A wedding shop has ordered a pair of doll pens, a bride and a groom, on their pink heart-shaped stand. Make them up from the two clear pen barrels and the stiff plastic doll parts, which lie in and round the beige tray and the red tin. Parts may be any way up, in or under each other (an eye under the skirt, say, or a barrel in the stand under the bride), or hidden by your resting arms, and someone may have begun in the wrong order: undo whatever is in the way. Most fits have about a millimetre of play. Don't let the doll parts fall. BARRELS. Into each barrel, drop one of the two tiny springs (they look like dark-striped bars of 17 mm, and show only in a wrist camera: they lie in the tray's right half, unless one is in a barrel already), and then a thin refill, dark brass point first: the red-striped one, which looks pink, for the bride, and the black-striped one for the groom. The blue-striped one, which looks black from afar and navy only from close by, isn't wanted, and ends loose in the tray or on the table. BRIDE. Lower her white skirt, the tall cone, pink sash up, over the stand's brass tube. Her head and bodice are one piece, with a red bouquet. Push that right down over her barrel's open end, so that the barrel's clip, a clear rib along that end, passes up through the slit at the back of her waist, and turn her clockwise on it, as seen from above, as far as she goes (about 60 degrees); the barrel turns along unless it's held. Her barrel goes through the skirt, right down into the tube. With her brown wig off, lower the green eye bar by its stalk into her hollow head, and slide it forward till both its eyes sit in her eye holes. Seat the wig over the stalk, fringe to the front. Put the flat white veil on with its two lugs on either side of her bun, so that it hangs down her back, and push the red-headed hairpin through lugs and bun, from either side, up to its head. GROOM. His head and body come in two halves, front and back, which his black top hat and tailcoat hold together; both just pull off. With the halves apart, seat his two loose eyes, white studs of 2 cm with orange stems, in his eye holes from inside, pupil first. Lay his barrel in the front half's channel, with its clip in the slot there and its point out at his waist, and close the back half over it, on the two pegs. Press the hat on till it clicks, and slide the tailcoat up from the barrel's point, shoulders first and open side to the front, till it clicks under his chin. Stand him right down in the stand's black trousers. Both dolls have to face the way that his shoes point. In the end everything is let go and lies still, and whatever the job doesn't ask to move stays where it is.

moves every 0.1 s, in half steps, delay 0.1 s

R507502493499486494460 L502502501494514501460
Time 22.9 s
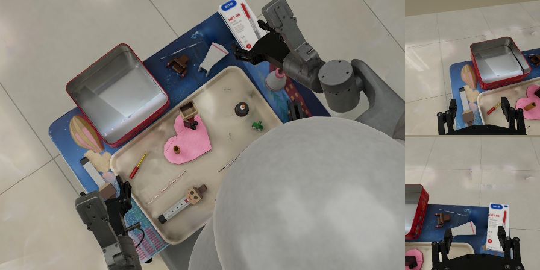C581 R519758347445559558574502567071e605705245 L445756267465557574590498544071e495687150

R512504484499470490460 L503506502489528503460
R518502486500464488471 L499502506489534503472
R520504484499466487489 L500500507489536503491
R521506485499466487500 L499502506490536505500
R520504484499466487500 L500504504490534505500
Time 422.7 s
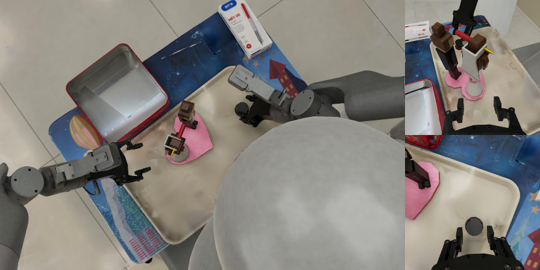C581 R522799317456587524548500588038e617694304 L464774284577557528534500406048e417681210

R493526500500494500500
R494522501
R496518500
R497516501
R496516500
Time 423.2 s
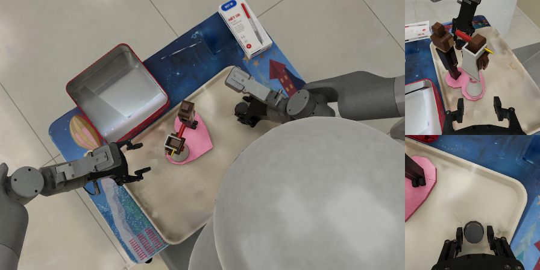C581 R520805318456587523545499589038e614697304 L464774284577557528534500406048e417681210

R496516500
R497510498
R498506499
R498508499
R499506497500498500493
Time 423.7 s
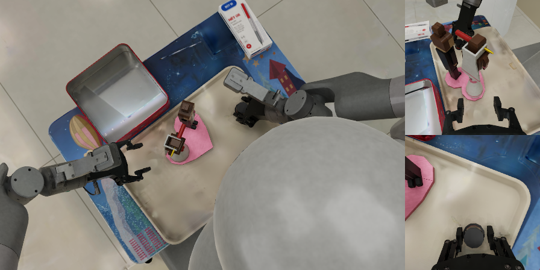C581 R520807318456587523545499589038e612698303 L464774284577557528534500406048e417681210

R499502497500498500493
R499500497500500500484
R501502498500500500484
R499502497500500500487
R499502497500500500488
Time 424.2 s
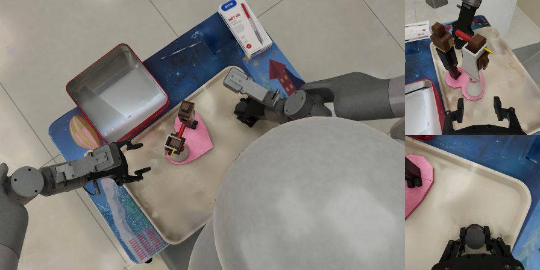C581 R520808318455586523545499589028e612699303 L464774284577557528534500406048e417681210

R501502498500500500492
R501502498500500500492
R503502499500500500492
hold
hold
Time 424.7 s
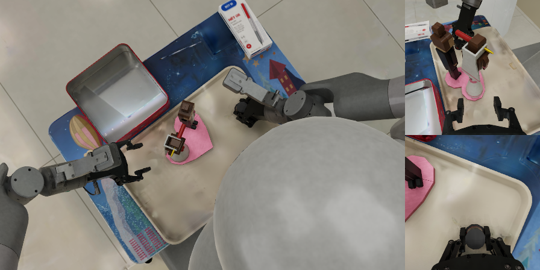C581 R519808318455586523545499589028e612698304 L464774284577557528534500406048e417681210

hold
R501468498499496497490
R499434497499492497490
R489408503500478500490
R485400502501466498490
R481396507503462499490
R479396503501462498490
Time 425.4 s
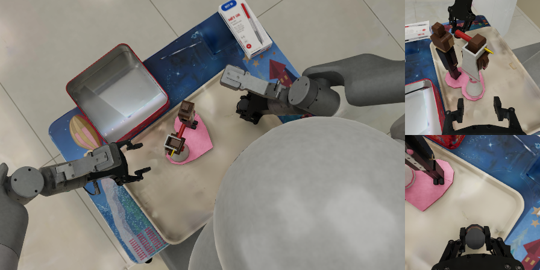C581 R519790316455588513527500596028e617689310 L464774284577557528534500406048e417681210

R482396505502462497490
R478394505503462499490
R481396504503462499490e506456525
R482396505503462499490e502460523
R472404504502462501490
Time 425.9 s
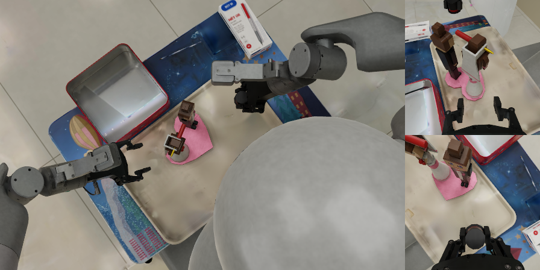C581 R516766314457590495491501600028e619677319 L464774284577557528534500406048e417681210

R463414503502462501490
R446438497501464503490
R430458491501464506490
R448476493501478506490
R446488492501480506490
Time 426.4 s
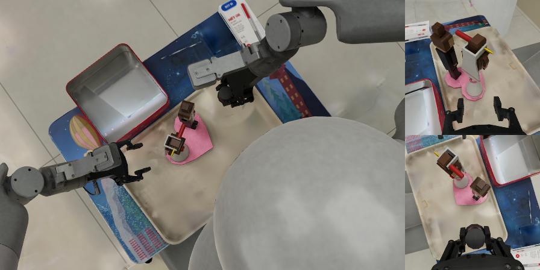C581 R506751312460590481460501592028e611675326 L464774284577557528534500406048e417681210

R441498484500474504490
R439496485499476506490
R464496494500488504490
R472502496501490503490
R471508494501486503490
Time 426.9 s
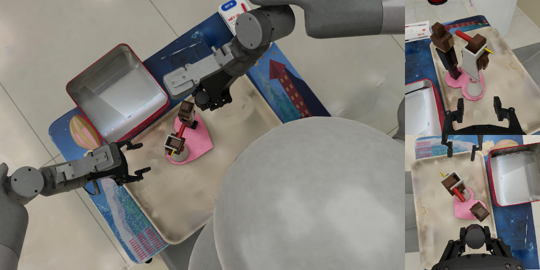C581 R495751309461588474446501584028e600679331 L464774284577557528534500406048e417681210

R469508493500488504490
R477506495500490504490
R482504496501492503490
R483502497501494503490
R483502497499494502490
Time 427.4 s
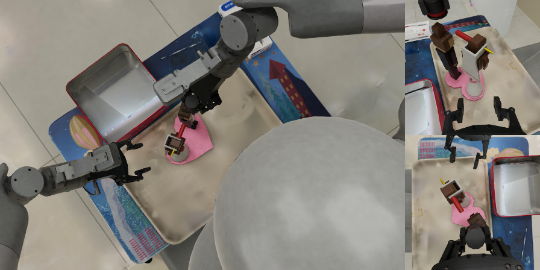C581 R489754308462588470438500579028e594681333 L464774284577557528534500406048e417681210

R485502498499492502490
R483502497501492503490
R487500499
R492496497
R496496500
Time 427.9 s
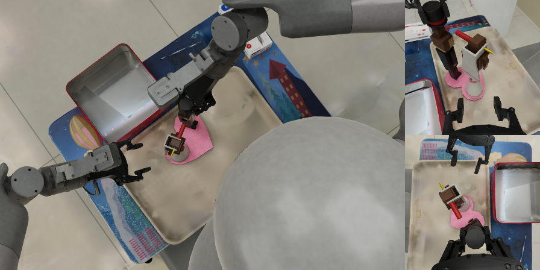C581 R487755307463587468435500576028e590682333 L464774284577557528534500406048e417681210

R497496501
R497496501
R497496501
R497496501
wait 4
R500504500499500502490
R502510501500500504490
R505512503
R505510503
R502508504
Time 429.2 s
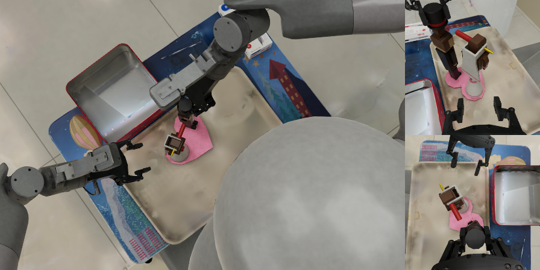C581 R486756306461586467434499575028e591683333 L464774284577557528534500406048e417681210

R502510504
R502510501
R503510499
R501508498
R500506500
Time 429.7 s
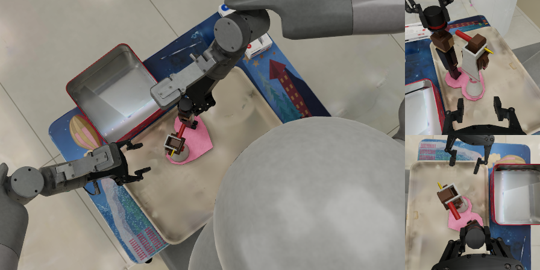C581 R486757307461586468434498575028e591683333 L464774284577557528534500406048e417681210

R502506501
R504506500
R504506500
R504506500
R504506500
R504506500
R504506500
R504506500
R504506500
R504506500
R504506500
R504506500
R504498500
R504492500
R504492500501486498490
R500494500500470500490
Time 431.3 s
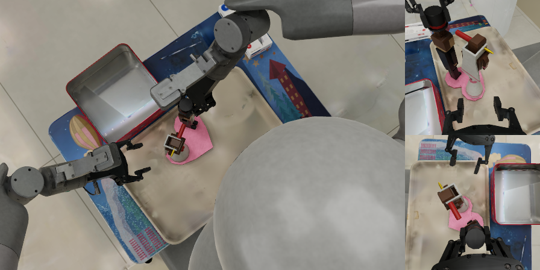C581 R487757307462586467433499574028e590683333 L464774284577557528534500406048e417681210

R495494504500466500490
R495494504502466501490
R495496504502466501490
R496496502502466501490
R496496502502464501490
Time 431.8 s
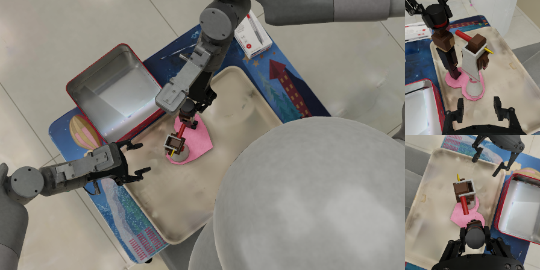C581 R488757306474586457413499550028e583680336 L464774284577557528534500406048e417681210

R496496502500464500490
R493498503500480500490
R493500503
R497502501e494478510
R497502501e493476512
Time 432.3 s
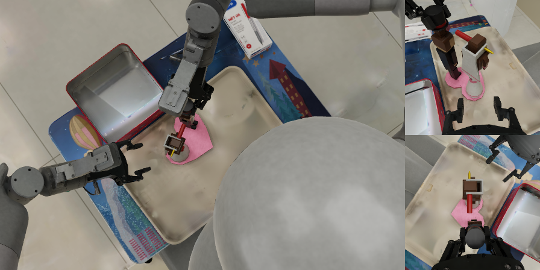C581 R487757306483586453406499533028e576679338 L464774284577557528534500406048e417681210

R501504506
R501506503
R500506500
R502506501
R504506500
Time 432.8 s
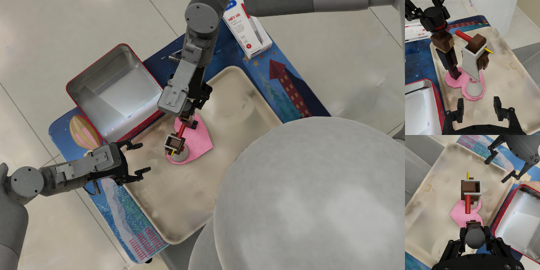C581 R486757306482586453405498532028e575676339 L464774284577557528534500406048e417681210

R504506500
R504506500
R504506500
R504506500
R504506500
R504506500
R504506500
R504506500
R504506500
R504506500
R504498500
R504492500
R504492500500486500490
R502494501500472500490
R496496502502466501490e450472511
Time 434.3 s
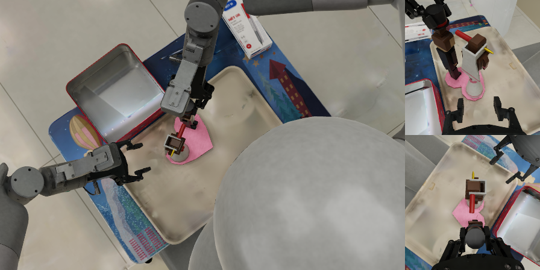C581 R488757306487586451403499525028e573675339 L464774284577557528534500406048e417681210

R494494501502464501490e446466511
R497496505502464501490
R496496502500466500490
R496496502502466501490
R494496501502464501490e445466501
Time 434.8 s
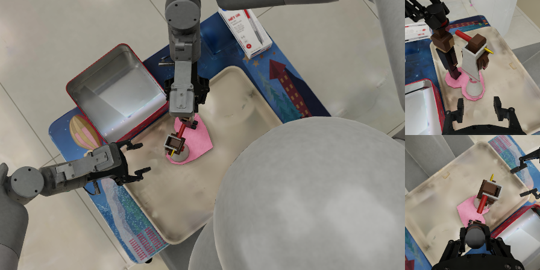C581 R488757306503586450400499493028e562671340 L464774284577557528534500406048e417681210

R496498502500480500490e457460504
R495500508
R498502503
R498504499
R498506499e483470504
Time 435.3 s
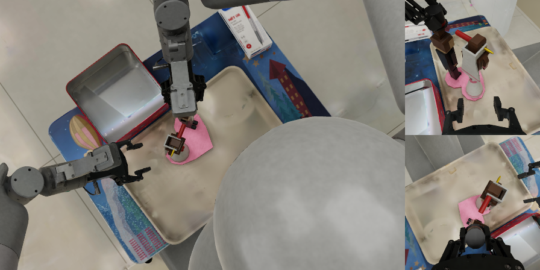C581 R488757307508587451402499481028e555666341 L464774284577557528534500406048e417681210

R501508498e479464503
R505506503
R496496502
R496496500
R497496498
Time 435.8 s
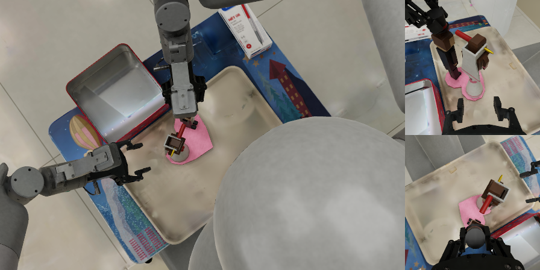C581 R488758307509587451402499481027e552662341 L464774284577557528534500406048e417681210

R497496498
R498496499
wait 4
R500506500
R500512500
R502516501
R502518501e482486498
R503520502503498499490e480484497
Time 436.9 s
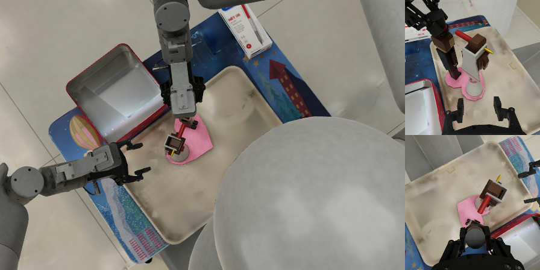C581 R487759306508586450402498481027e552663341 L464774284577557528534500406048e417681210

R505516508
R502516504
R503518502
R503516499e489496498
R506516501e491496499
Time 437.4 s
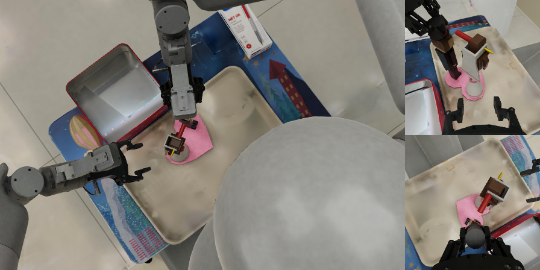C581 R487761307508587451402498480028e549661340 L464774284577557528534500406048e417681210

R506514501
R507514500
R509514501
R508514503
R508514503
R509514501
R509514501
R508514503
R508514503
R509514501
R509514501
R508506503
R508498503
R506498501
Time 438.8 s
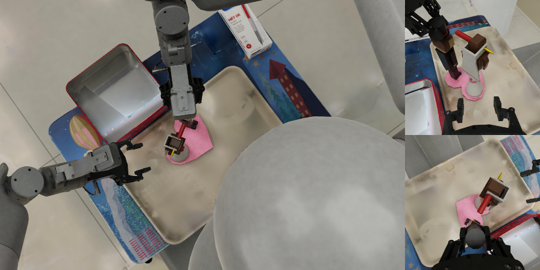C581 R487762306508587451402498480028e548660340 L464774284577557528534500406048e417681210

R503500502
hold
hold
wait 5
R499500502500500500514
R500500500500500500512
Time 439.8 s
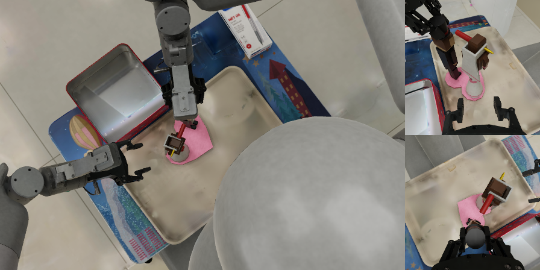C581 R488762307509587451402499480028e549659340 L464774284577557528534500406048e417681210

R500500500500500500509
hold
hold
hold
hold
R499474506 L485494493500500500522
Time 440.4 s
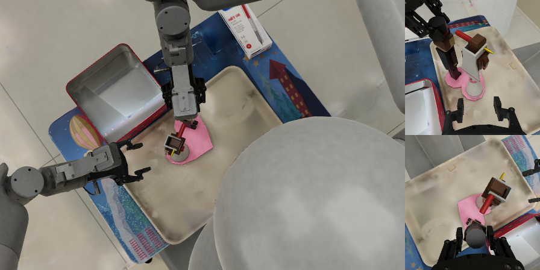C581 R488762307509587451402499480038e549659341 L464774284577557528534500406048e417681210

R499446513 L471488486500500500522
R501436529497508501531 L460486482499498502514
R508440540493514500531 L458486483
R520458550488520500521e538468512 L465486485
R523472550488522500506e534474510 L470488488
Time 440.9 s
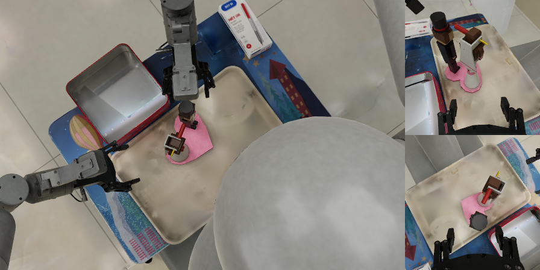C581 R490749312506585447401499487066e554654343 L457771280577557528534500406070e416678207

R526486549492520497500 L474490489
R515492526496510500500 L483492494
R512494519496508500500 L491496499
R513492520493510500500e504484500 L497498501
R513492525493510500500e502480501
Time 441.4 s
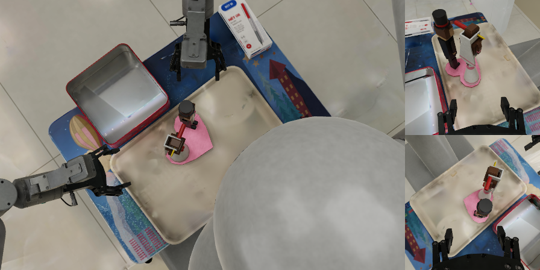C581 R494745320499580441400499500069e560650344 L453770278577557528535500406070e415677206

R511494524497508498500
R508496514498506499500
R507496511498506499500
R505496510497504501500
R505496510497504501500e497488501
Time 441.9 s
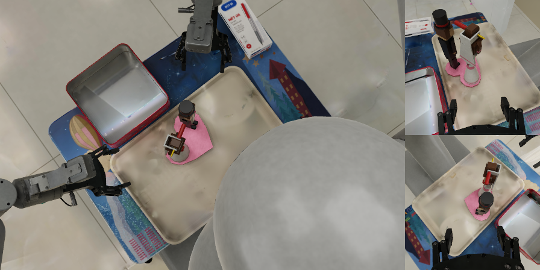C581 R496744325496578438400499506069e562648345 L453770278577557528535500406070e415677206

R505496510496506500500e497488501
R505496510
R502500504
R502500501
hold
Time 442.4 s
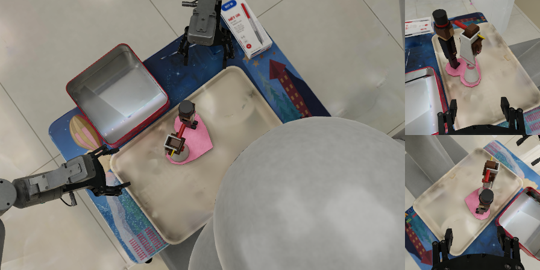C581 R497743326494577437400500509069e562647345 L453770278577557528535500406070e415677206

hold
hold
hold
hold
hold
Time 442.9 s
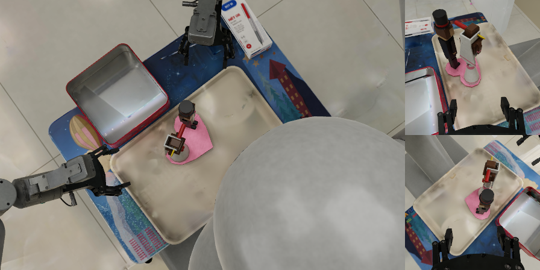C581 R497743326494577437400500509069e562647345 L453770278577557528535500406070e415677206

hold
hold
hold
hold
hold
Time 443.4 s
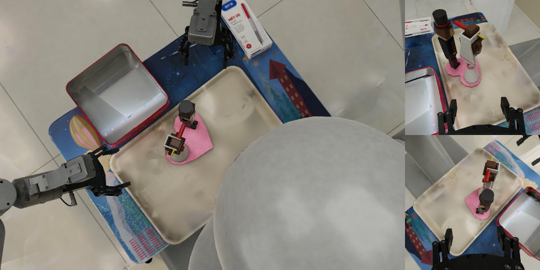C581 R497743326494577437400500509069e562647345 L453770278577557528535500406070e415677206

done
